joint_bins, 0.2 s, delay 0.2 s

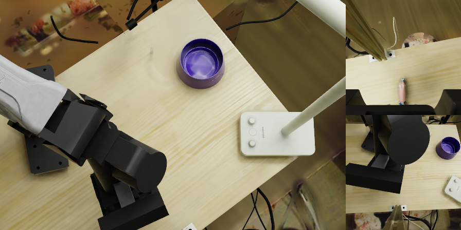R joints -42 61 30 -30 20 31, 136 -172 48, 11 -56 -82, -98 -21 0, 40. Camera 197 -228 853, 5 21 -98, 98 -21 0

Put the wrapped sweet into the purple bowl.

124 135 123 143 124 123 136
